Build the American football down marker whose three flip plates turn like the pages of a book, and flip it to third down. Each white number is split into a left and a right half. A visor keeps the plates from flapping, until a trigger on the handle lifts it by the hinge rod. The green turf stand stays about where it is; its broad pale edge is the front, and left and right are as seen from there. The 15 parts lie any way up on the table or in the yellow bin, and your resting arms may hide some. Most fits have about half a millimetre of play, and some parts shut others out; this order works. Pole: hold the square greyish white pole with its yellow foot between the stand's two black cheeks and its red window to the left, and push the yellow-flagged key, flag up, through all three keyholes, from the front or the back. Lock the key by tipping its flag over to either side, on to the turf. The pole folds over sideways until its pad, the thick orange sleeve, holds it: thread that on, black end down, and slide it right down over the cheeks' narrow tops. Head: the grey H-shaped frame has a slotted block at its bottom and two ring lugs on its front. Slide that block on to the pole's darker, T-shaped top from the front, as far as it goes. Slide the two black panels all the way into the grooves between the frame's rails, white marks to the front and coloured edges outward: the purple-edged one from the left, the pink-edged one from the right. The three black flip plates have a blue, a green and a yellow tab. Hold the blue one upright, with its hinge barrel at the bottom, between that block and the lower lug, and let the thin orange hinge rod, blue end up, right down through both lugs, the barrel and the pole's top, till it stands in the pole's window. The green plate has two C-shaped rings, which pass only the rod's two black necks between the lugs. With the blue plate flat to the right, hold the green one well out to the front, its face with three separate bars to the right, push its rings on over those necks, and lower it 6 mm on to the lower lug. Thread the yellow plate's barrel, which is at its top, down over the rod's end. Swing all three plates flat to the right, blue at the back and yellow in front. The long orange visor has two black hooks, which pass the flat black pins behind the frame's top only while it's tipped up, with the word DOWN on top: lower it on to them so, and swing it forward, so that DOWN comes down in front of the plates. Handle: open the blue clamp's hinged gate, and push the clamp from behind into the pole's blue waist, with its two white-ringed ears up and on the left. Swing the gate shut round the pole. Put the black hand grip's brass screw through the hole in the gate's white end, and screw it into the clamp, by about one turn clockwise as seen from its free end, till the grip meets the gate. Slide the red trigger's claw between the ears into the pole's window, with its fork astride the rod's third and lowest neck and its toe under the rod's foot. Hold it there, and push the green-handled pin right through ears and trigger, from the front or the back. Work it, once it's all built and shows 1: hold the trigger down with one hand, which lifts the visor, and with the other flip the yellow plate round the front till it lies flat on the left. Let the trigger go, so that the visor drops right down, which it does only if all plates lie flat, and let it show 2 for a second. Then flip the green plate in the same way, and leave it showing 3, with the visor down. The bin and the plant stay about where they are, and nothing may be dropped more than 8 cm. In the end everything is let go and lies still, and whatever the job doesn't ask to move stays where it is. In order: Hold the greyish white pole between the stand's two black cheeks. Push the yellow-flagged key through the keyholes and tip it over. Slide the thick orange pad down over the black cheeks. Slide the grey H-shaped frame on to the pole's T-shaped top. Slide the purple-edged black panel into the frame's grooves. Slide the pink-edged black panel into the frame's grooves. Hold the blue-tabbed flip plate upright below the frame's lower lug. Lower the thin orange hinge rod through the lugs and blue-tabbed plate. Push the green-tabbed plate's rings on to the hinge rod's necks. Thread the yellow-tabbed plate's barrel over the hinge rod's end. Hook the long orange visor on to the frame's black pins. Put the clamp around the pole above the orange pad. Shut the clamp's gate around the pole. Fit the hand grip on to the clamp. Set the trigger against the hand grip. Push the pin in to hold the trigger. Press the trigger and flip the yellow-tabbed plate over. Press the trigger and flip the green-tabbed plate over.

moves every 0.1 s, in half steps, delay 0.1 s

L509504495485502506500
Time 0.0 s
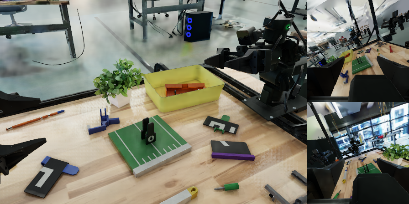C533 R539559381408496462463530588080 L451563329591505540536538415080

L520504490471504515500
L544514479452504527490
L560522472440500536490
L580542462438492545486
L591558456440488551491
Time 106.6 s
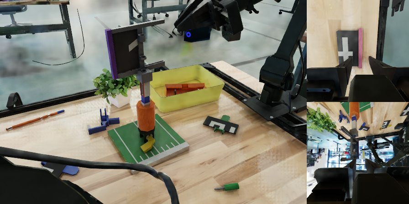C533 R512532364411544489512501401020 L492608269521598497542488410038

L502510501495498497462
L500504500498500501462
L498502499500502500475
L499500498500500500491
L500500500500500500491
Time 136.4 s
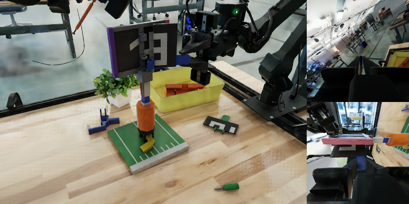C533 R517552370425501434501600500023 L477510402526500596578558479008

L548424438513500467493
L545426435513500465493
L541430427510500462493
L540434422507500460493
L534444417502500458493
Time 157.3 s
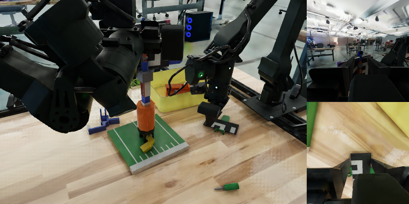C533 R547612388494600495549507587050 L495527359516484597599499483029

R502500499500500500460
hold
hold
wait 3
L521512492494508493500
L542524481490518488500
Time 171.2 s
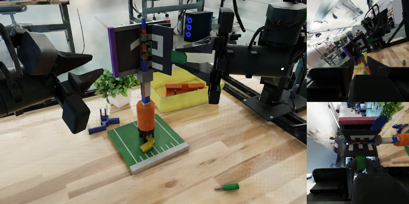C533 R512543354401500517499600496023 L477541339570504572562548437028

R498500501
R496500501
R494500502
R493500504
R493500506
R493500506
R493500506
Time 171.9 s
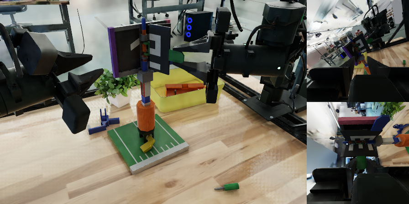C533 R510543355401500517499600496023 L477541339570504572562548437028

R493500504
R496500501
hold
hold
hold
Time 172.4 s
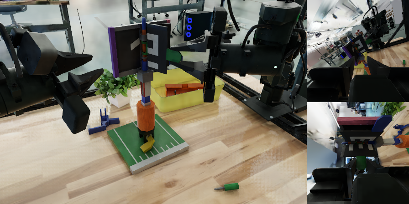C533 R509543356401500517499600496023 L477541339570504572562548437028

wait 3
R500504500
R500508500
R498510501502500501490
R498510501
R501506502
hold
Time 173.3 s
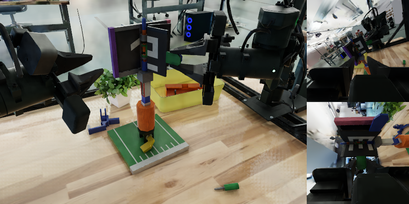C533 R509545356401499517498600497023 L477541339570504572562548437028

hold
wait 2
R504502505500488500490
R510500512500476500490
R511502516500468500490
R511500517501464502490
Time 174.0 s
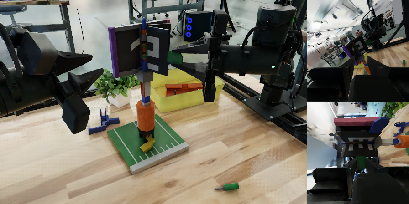C533 R510545358400499506499600497023 L477541339570504572562548437028

R509502518502464501490
R511502517502464501490
R509500518501464502490
R508500519501464502490
R506502519502466499490
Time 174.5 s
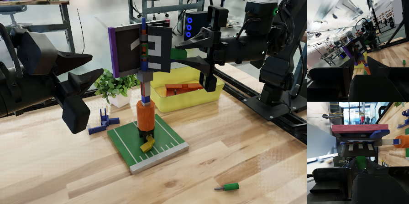C533 R513545363404498472499600496023 L477541339570504572562548437028

R506500519502464501490
R504500520501464502490
R504502520501464502490
R502502520501464502490
R500500523502464501490
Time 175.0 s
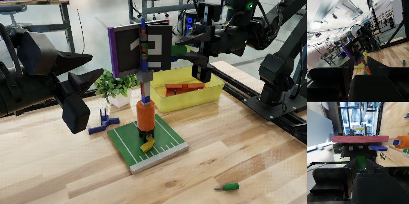C533 R514545368417497444499600496023 L477541339570504572562548437028

R499500519502468499490
R498500515500472500490
R498500509500484500490
hold
hold
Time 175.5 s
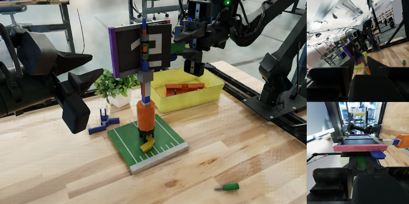C533 R513545371429497429500600496023 L477541339570504572562548437028

hold
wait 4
R500498500
R498498501501500502517
R500500500501500502517
R500500500500500500515
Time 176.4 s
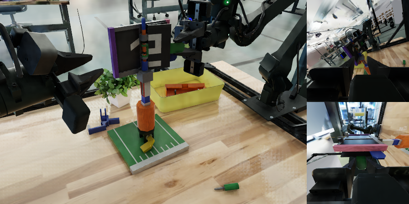C533 R513545371429497429500600496037 L477541339570504572562548437028

hold
hold
hold
hold
R515500514
R530502531
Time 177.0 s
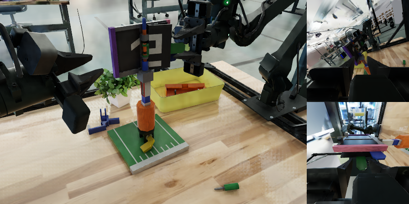C533 R514545372429497430500600496039 L477541339570504572562548437028

R535506535
R535506534
R520502519
R506502507
hold
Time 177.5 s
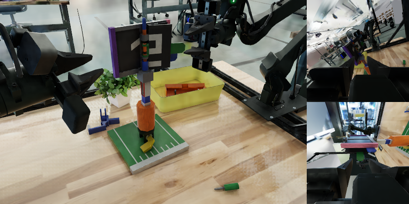C533 R520546378429497429500600496039 L477541339570504572562548437028

hold
hold
L521522487492508509505
L543544475484516517505
L558574458471524529510
L563594446463528536508
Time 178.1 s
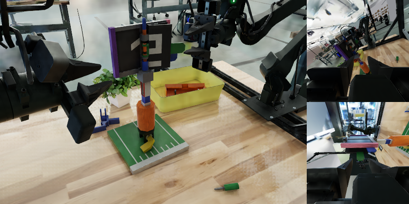C533 R520546378429497429499600496039 L484549335574519564550547428035

L552610435457526544512
L538616432455520546508
L515618429451514552512
L497618426449508555509
L473610422449500559513
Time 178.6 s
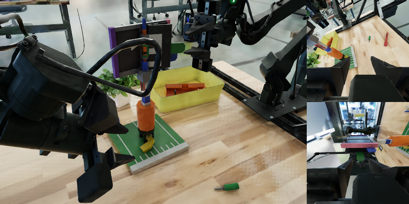C533 R520546378429497429500600496039 L490578318562571534521526406053

L458602423450494563509
L441582426452486564513
L429570427457482567509
L424548433465476565512
L421534438469474565508
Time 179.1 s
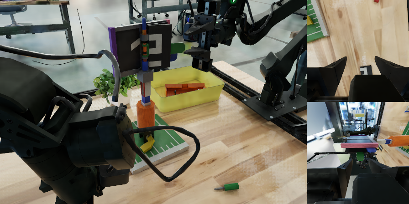C533 R520546378429497429500600496039 L477596302516598507526503404070

L438518453479476550507
L457508467487482535500
L479502485494492516500
L493500498498498507500
hold
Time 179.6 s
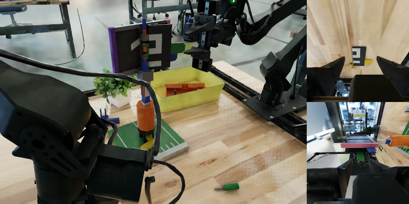C533 R520546378429497429500600496039 L466599293484598494541501409078

hold
hold
hold
L498524499
L493546498
L489556497
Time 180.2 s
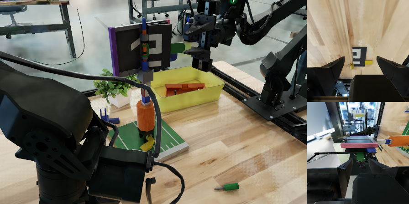C533 R520546378429497429500600496039 L465602293483598494541501409078

L489554499500502500500
L496532499
L498512499
hold
hold
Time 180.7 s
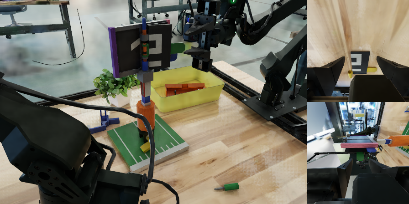C533 R520546378429497429500600496039 L464610293483598494540501408078

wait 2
L499504502
L498508501
L498510499
L498508501
L498508501
L500508500
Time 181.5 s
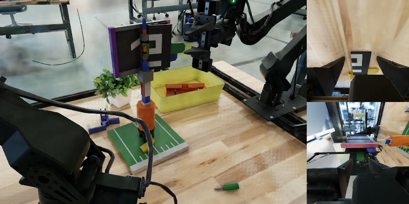C533 R520546378429497429500600496039 L463612293483598494540501408078

L500510500
L500508500
L500500500
hold
hold
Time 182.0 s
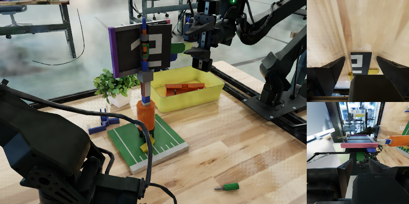C533 R520546378429497429500600496039 L463612293483598493539501408078

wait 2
L500498500
hold
L502498499499500498460
L502500499499500498460
L498500501500500500460
L498500501500500500460
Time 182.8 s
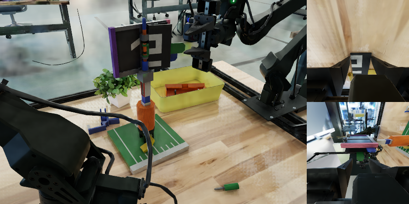C533 R520546378429497429500600496039 L463612293484598494540501408051

L499500498500500500460
L500500500500500500460
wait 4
L500470500
L502440499
L516432499490478495490
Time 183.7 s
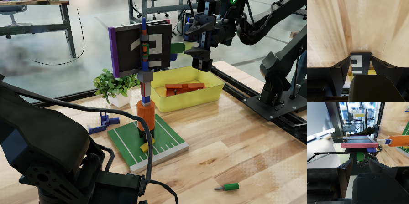C533 R520546378429497429500600496039 L464607293484598494540501408051

L534442501481454491490
L551442504471434488490
L559436508467428487490
R509492472510506507500 L562428513463426488490
R517486445520510517500 L562422519461428488490
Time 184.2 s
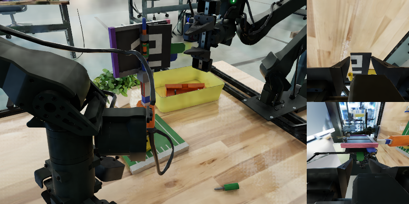C533 R521545377429497430498600497039 L476592295503595468580479444051

R548488423540516528505 L558412527457430490490
R576490417554522534505 L553404532455430490490
R533472420550518521505 L549394540451434489490
R477444428538510508500 L543388546448436492490
R444428416530504502500 L534380551446440493490
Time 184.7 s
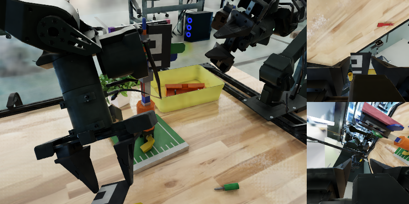C533 R529539359420505440481593533045 L488571303533579448593464504051

R438444402531504499500 L524376553446446493490
R443456390530502502500 L512396542456460492490
R449470384530500502500 L505422532465472494490
R459484376532500503506 L502460514482488497490
R467492374532500503506 L502486506496496499490
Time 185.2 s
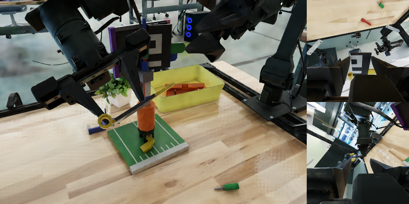C533 R514529329420523445482579559047 L492546315559554440580471552051

R480502397524500503500
R489504426518500503500
R495504462509500503500
R499500488
hold
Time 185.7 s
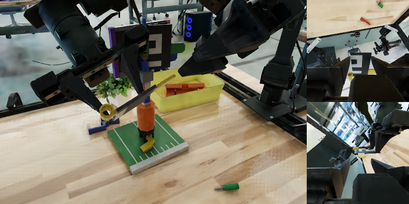C533 R511530312419529448480569569051 L492547314558555440580470551051

hold
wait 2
R486508489
R472514481
R464514477
R465512479501500502500
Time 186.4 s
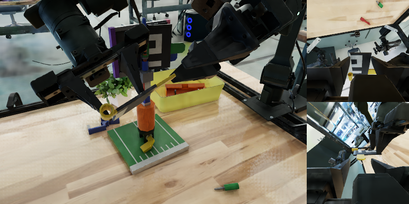C533 R507532310419529449480569570051 L492547314558555440580470551051

R474508483
R482504489
R492500494500500500460
R497500497500500500460
R499500498500500500461
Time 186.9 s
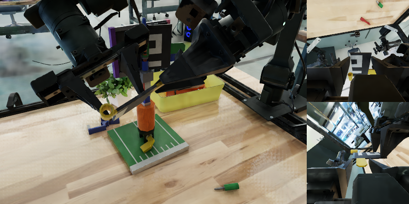C533 R502534307419528449480569570031 L493546314558555440580470551051

R500500500500500500478
R500498500500500500478
R500500500500500500478
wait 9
L500500500498500501527
L499500498500500500527
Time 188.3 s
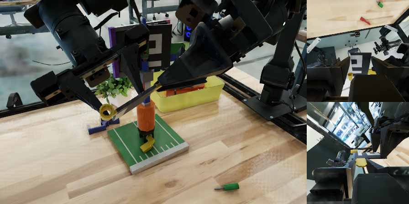C533 R502534307419528449480568570023 L493547314558555440580470551052

L485486513500500500523
L469474530500500500506
L463468536
L466470533
L486492529514496506500
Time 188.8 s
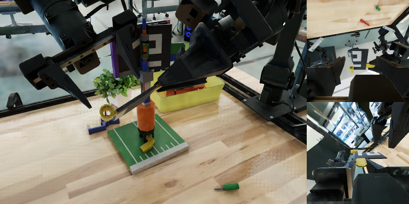C533 R502534307419528449480568570023 L487542320559555440580470552076

L502518527526490511500
L516538539547480517500
L522546554560472520500
L526534567566462518500
L527522571567458514500
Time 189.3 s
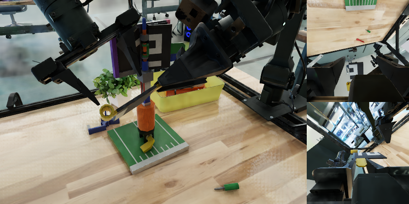C533 R502534307419528449480568570023 L489549332556580479577461551076

L525500570565454508500
L522484569566452504500
L518462561563448494500
L513448552561448486500
L503432539556446479500
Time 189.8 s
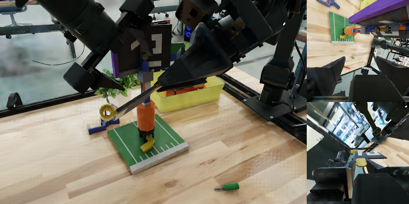C533 R502534307419528449480568570023 L494545346550577541559436549076

L496422528555446475500
R517494516489506497490 L485416513552450470500
R535490534477514492490 L479414500547452467500
R557490565456526486490 L479434492534464473500
R568492588445536483490 L480452489525474478500
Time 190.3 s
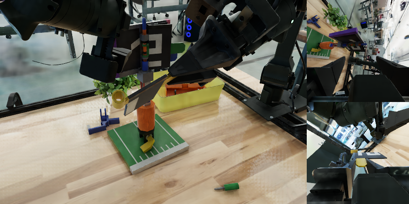C533 R509532314415525453489579561023 L492524349533533589520406527076

R561494607438542489490 L489478497511486488500
R550494619438546495490 L496490499503494497500
R531494628444552502490
R522490631448556507490
R509486631460558514490
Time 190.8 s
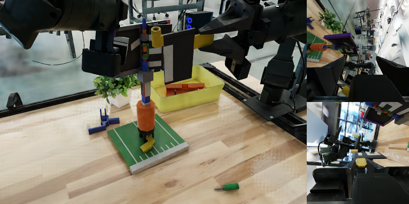C533 R520529344402509484506599513023 L491522349529527592515404524076

R502484627469560515490
R489492591482544509490
R479500556489528505490
R466508525497510503490
R460514512
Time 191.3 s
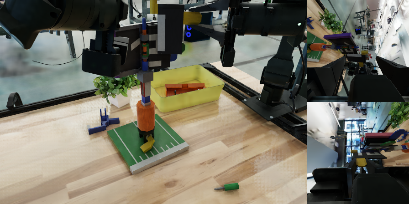C533 R516527364401500517499600497023 L491522348529527592515404524076

R474510503
R492502500
hold
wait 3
R500504500
R502508501
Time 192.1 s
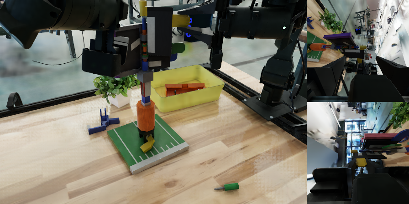C533 R513529365401500516499600497023 L491521348529527592515404524076

R502510501498500499490
R502510499
R501510502
R500512500
R500510500
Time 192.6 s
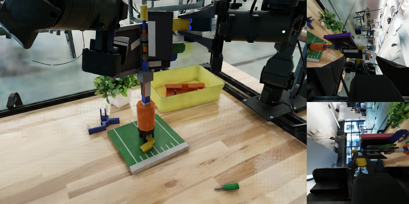C533 R513531365401500516500600496023 L491522348529527592515404524076

R500508500
R499510498
R500512500
R500508500
R500508500
